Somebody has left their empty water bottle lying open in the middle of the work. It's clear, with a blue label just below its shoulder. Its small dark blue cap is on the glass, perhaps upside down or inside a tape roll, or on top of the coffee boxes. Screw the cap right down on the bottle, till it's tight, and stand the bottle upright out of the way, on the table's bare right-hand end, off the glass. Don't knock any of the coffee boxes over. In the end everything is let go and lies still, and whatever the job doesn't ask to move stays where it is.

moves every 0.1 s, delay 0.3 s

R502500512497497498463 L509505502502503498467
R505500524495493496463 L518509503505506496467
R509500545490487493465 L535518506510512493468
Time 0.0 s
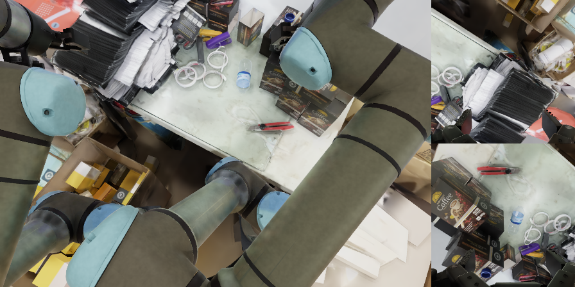C567 R549615365495589546400499491088 L414614356495587548400500490087

R512500556488483492481 L544522507513515492482
R513500566486480492500 L551526509515517491500
R513501565486480493500 L550525508515516491500
R512506564485479494500 L550525508515516491500
R512510563485479494500 L550525508516516492500
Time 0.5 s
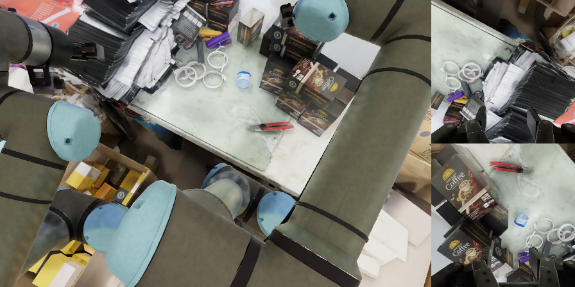C567 R552615382497594533404506474051 L427620358511580559401509506055

R511525557485479495500 L550525509517515492500
R510536552486479496500 L550526508517515492500
R507538537488483498500 L550526508517514492500
R505531527491487499500 L550526508518514493500
R502517512495493500500 L550526508518513493500
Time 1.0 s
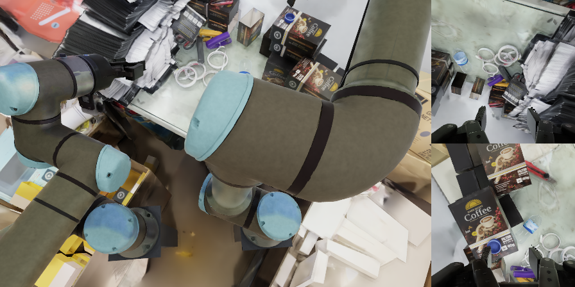C567 R557621410499599510418505443051 L450632363536560571407516534055

R501508505498497500500 L549526507518513493500
L548525507518512493500
L531518504512508495500
L532518505512507495500
L537518506515508494500
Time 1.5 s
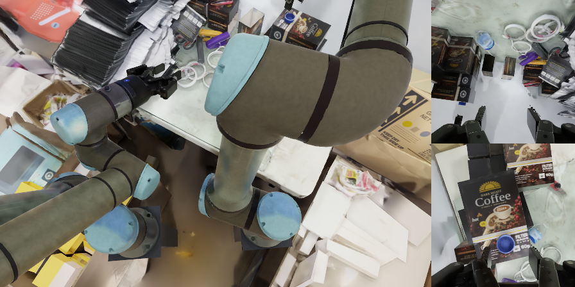C567 R558631419500600499428499431051 L473643367557533575419513557055

L550528508520510493500
L540521506517508494500
L532517504513506495500
L516508502506503497500
L507504501502502499500
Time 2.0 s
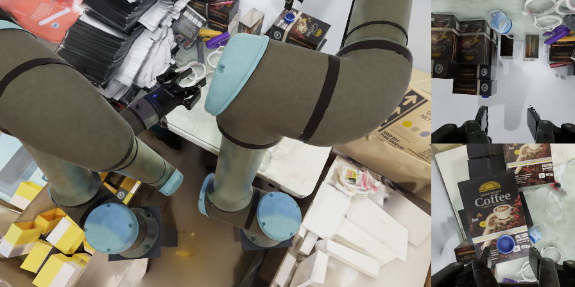C567 R558631419500600499428499431051 L490652370569508572428503569055

hold
hold
hold
hold
R502512502
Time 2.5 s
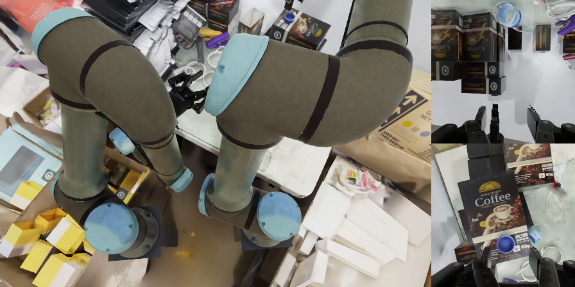C567 R558631419500600500428499431051 L496655371573501569431500573055

R503524504
R502528503
R501524501
R500518500
R500515500
R500511501
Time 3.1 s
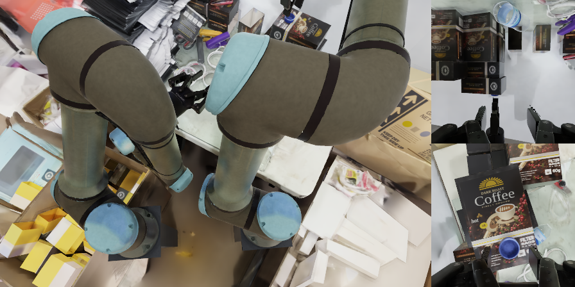C567 R559638419500600500428500431051 L496655371573500569431500573055

R500509500
R500505500500499499460
R500503500500500500460
R499501500500500500460
R499500500500500500468
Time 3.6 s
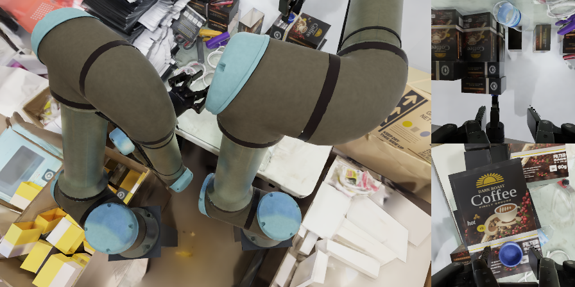C567 R559643420500600500428500431050 L496655371573500569431500573055

R500500500500500500470
R499500500500500500470
R499500500500500500470
hold
hold
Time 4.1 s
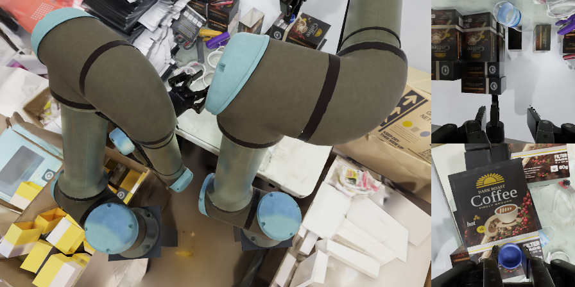C567 R559643419500600500428500431031 L496655371573500569431500573055

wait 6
R500487500
R500473500
R488460487
R476458473
R461472456
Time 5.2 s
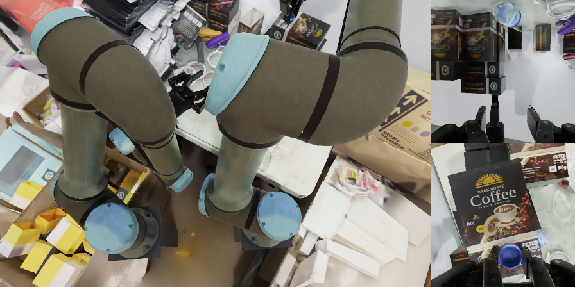C567 R559641419500600500428500431031 L496655371573500569431500573055

R456487449
R452499444
R453498445
R451505448
R449511451
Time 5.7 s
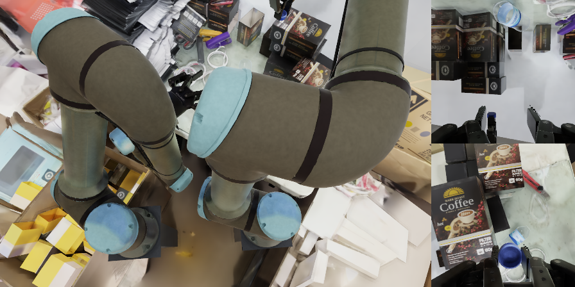C567 R545629403500600500428500431031 L496655371573500569431500573055

R448527464
R448538474
R451551490
R455555498
R465549504
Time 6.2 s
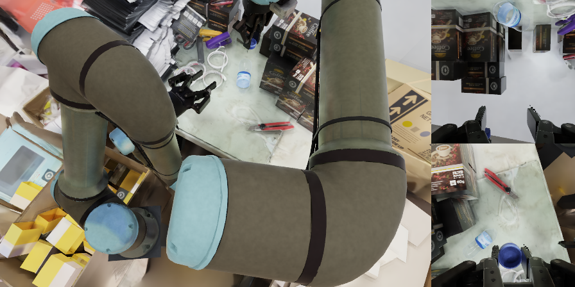C567 R523634381500600500428500431031 L496655371573500569431500573055

R473539502
R487520501
R495509501
hold
hold
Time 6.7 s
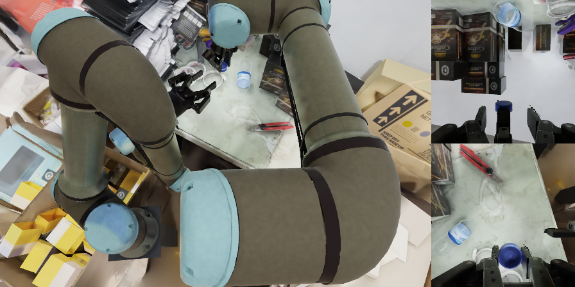C567 R506655380500600500428500431031 L496655371573500569431500573055

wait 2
L516501515500499500500
L532501530
L533501531
L521501520
L509502508
L506501505
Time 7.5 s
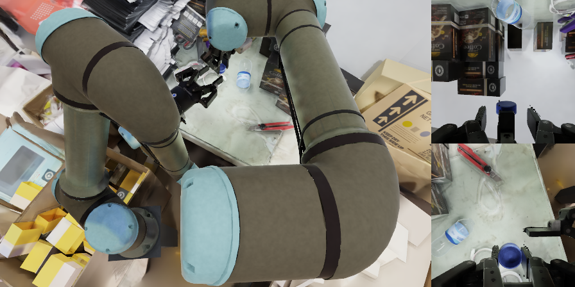C567 R505656380500600500428500431031 L503655378572500569431500572055

L503502502500500500460
L502501501500500500460
L501501500500500500460
L500501499500500500460
L500501499500500500470
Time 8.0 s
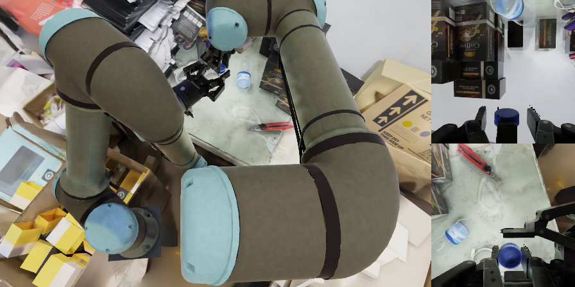C567 R505656380500600500428500431031 L507655382572500569431500572047

L500501499500500500470
L500501500500500500470
hold
hold
hold
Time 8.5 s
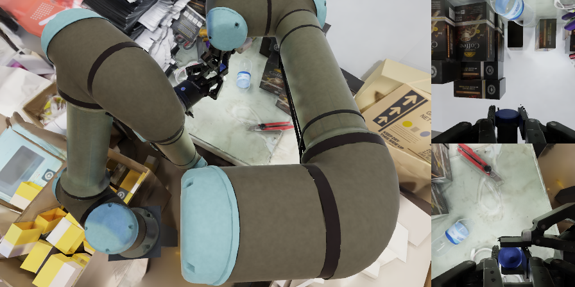C567 R505656380500600500428500431030 L507655382572500570430500572031

hold
R500499500500500501516
R500499500500500501516
R500499500500500501516
R500499499500500500509
R500498499
R500498499
R499498500
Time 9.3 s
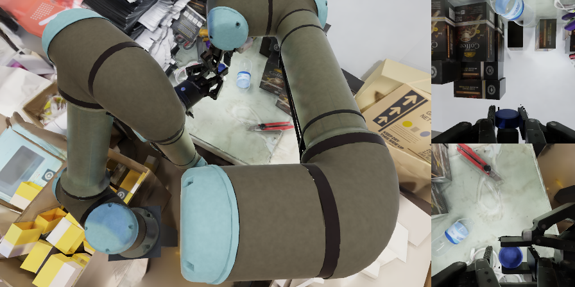C567 R505656380500600500428500431046 L507655382572500570430500572031

R499498500
R499475500
R500453500
R500459500 L500500500484500485490
R500484500 L500500500467500469490
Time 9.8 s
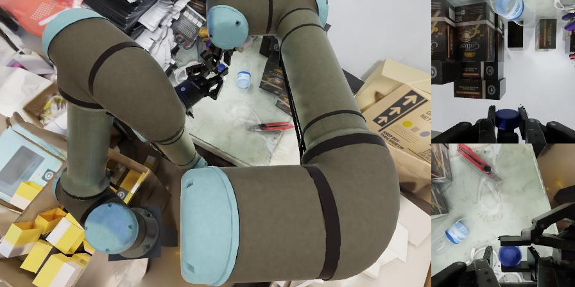C567 R505654380500600500428500431047 L507655382572500570430500572031

L500499500455500458490
L500499500455500458490
L500499500455500459490
L500499500455500458490
L501499499455500459490
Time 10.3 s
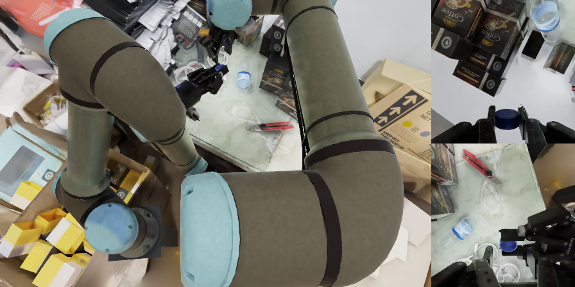C567 R505643380500600500428500431047 L507656382572500570440552561031

L501500499455500458490
L500500500455500459490
L500500500455500458490
L500499500455500459490
L500499500454500458490
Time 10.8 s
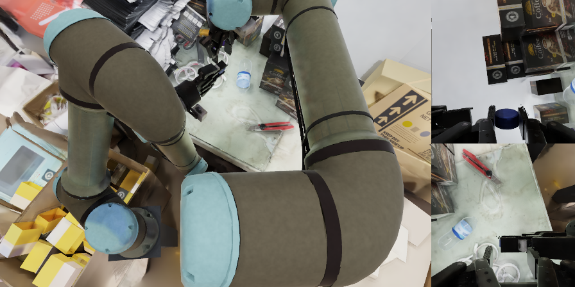C567 R505643380500600500428500431047 L507656382572500570496600503031

L500499500454500459490
L500499500455500458490
R500514500 L500499500455500459490
R500528499 L500500500455500458490
R500533499 L500500500471500474490
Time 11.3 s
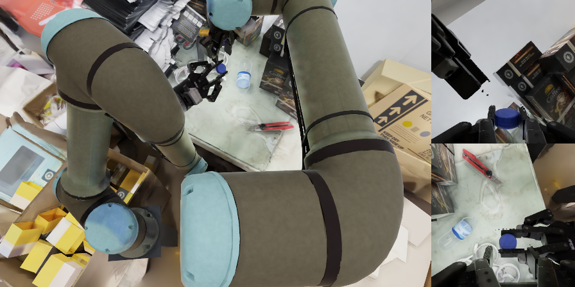C567 R505643380500600500428500431047 L507656382572501569555559441031

R500526500 L500499500489500489490
R500517500
R500512500
R500505500500500500460
R500502500500500500460
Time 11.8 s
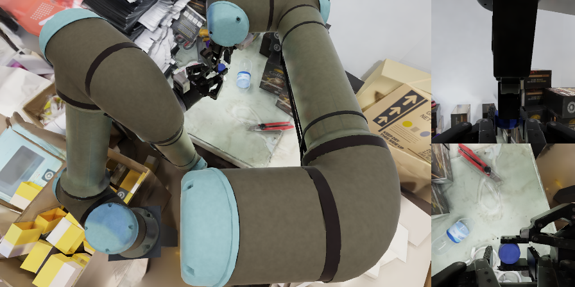C567 R505654380500600500428500431047 L507656382573501569569500427031

R500500500500500500460
R500500500500500500470
R500500500500500500470
R500500500500500500470
hold
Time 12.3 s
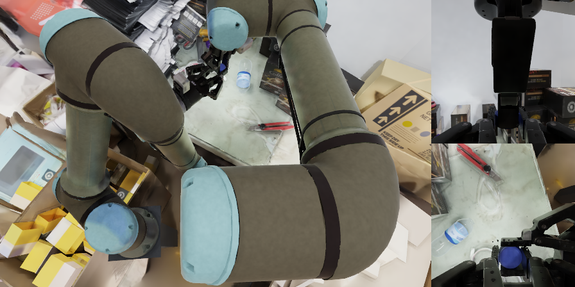C567 R505656380500600500428500431031 L507656382573501569569501427031

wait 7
L500499500500500500540
L500499500500500500540
L499499500500500500540
L499501499499500500538
L498501499499500500526
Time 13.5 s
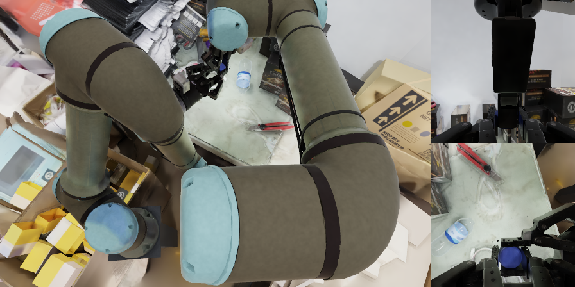C567 R505656380500600500428500431031 L507655382573501569569501427034

L498501498499500500514
R500489499 L498501498
R500478500 L497501497
R513463496 L485500489
R526457492 L472500481
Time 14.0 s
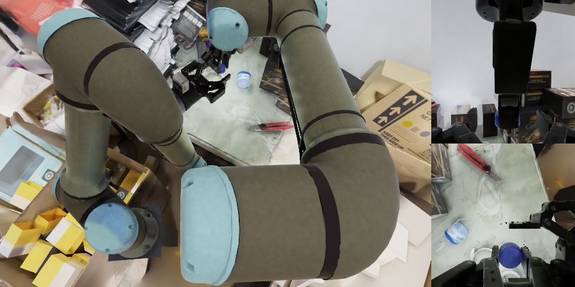C567 R505656380500600500428500431031 L506655381573501569569500427076

R543462485 L471507487506503516500
R549471483 L479514499511507532500
R554480480 L497519517516513545500
R554482480 L510520526516517546500
R555483480 L520519533518522546500
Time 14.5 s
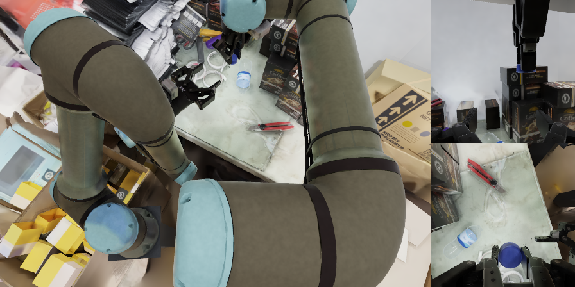C567 R516641376500600499428499431031 L498657377574506567567510426076

R556483480 L520518532517525545500
R545486484 L520517532517529543500
R535488488 L521517532516532541500
R517493494 L521520531515536538500
R508496497 L521521529513538536500
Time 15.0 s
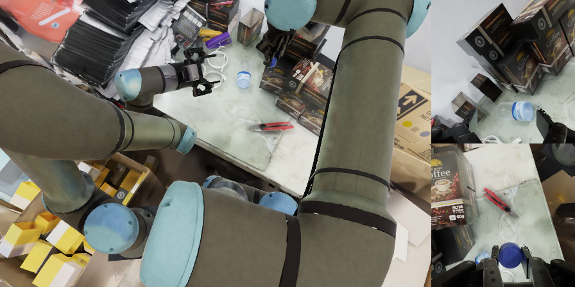C567 R541634368500600499428499431031 L503666389573547550513562423076

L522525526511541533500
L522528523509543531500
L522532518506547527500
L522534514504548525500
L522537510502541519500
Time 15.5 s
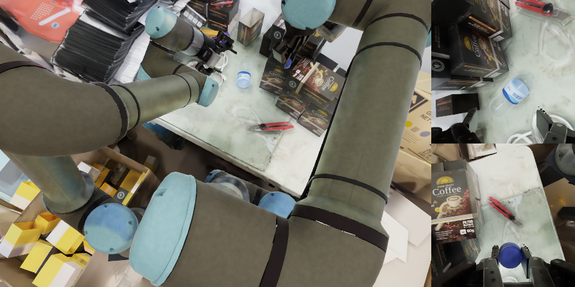C567 R547632366500600500428499431031 L513675403557579524436561453076

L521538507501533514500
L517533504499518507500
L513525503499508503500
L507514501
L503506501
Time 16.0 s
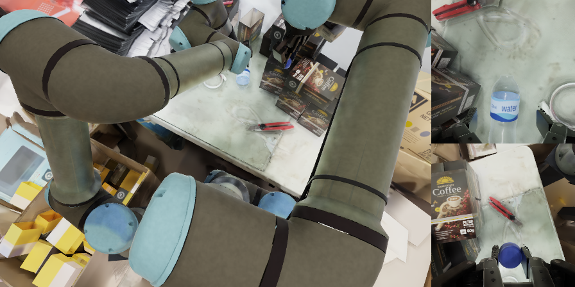C567 R547632366500600500428500431031 L522691408536593497407536508076

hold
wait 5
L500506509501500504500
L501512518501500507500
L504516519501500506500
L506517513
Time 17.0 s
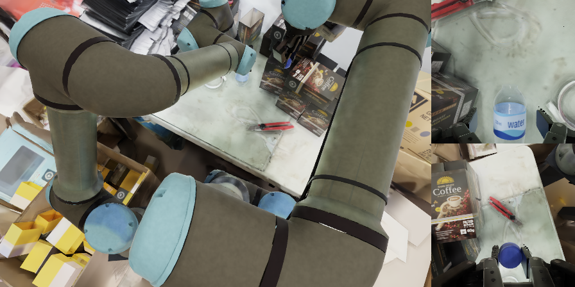C567 R547631366500600500428500431031 L525696409534594495407534511076

L506518505
L507520502
L506519499
L505518498
L504513498
